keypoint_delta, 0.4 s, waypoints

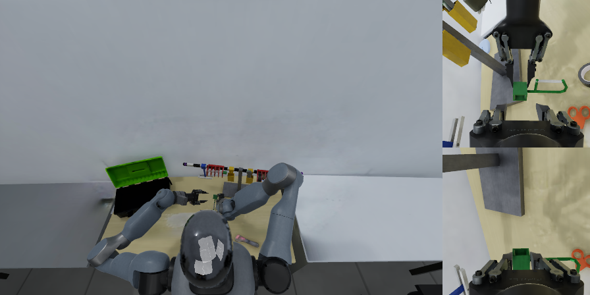R -59 1128 583, -25 74 62, -17 60 -78, 27. L -126 1101 574, 70 63 34, -16 60 -78, 47. Camera 1242, -2 74 68, 100 3 0

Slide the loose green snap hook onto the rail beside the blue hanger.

R500500500496516479505484521 L540533519500502497501497504
